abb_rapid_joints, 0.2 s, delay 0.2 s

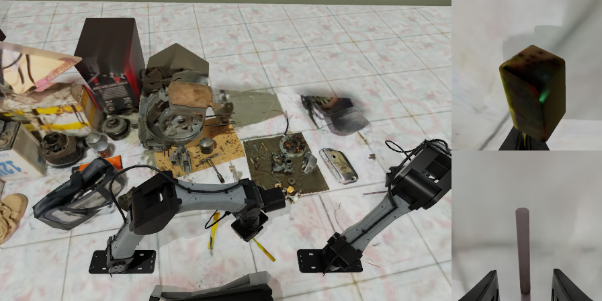R joints -50 118 85 -58 0 34, 245 -618 14, -1 2 -100, -99 -10 1, 38. L joints -75 120 91 -56 11 -116, 75 -78 31, -17 -12 -98, 65 -76 -2, 5. Camera -177 18 881, 57 -2 -82, -1 -100 1
T_ROB_R: MoveAbsJ [-49.9,118.4,85.1,-57.9,-0.3,34.2], vmax, fine, tool0;
T_ROB_R: g_MoveTo 37.6;
T_ROB_L: MoveAbsJ [-75.2,120.3,90.6,-56.1,10.9,-116.0], vmax, fine, tool0;
T_ROB_L: g_MoveTo 4.9;

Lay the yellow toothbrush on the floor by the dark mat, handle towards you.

T_ROB_R: MoveAbsJ [-49.8,121.1,83.3,-55.6,0.0,33.8], vmax, fine, tool0;
T_ROB_R: g_MoveTo 36.9;
T_ROB_L: MoveAbsJ [-69.8,146.2,140.2,-88.9,9.7,-73.7], vmax, fine, tool0;
T_ROB_L: g_MoveTo 0.0;
